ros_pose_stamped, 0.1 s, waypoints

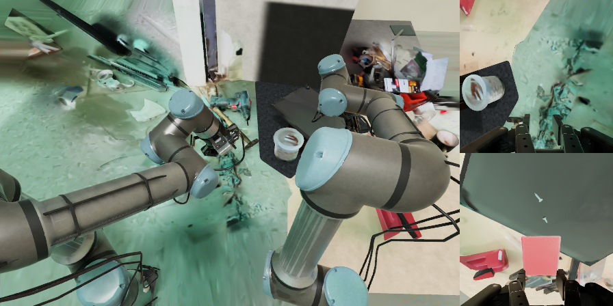R 532 -467 187, -18 -54 -82, 96 -27 -3, 46. L 427 0 210, 23 -36 -91, -48 77 -42, 34. Camera -117 1 966, 57 -1 -82, 2 -100 2
right_pose: {position: {x: 0.5323, y: -0.4669, z: 0.1866}, orientation: {x: 0.757, y: 0.579, z: -0.249, w: 0.169}}
right_gripper: {position: 0.0459}
left_pose: {position: {x: 0.4270, y: 0.0005, z: 0.2096}, orientation: {x: -0.269, y: 0.939, z: -0.207, w: 0.061}}
left_gripper: {position: 0.0343}

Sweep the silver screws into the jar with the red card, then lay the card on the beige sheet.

right_pose: {position: {x: 0.5321, y: -0.4663, z: 0.1775}, orientation: {x: 0.758, y: 0.580, z: -0.246, w: 0.168}}
right_gripper: {position: 0.0055}
left_pose: {position: {x: 0.4262, y: 0.0008, z: 0.2092}, orientation: {x: -0.269, y: 0.939, z: -0.204, w: 0.057}}
left_gripper: {position: 0.0337}
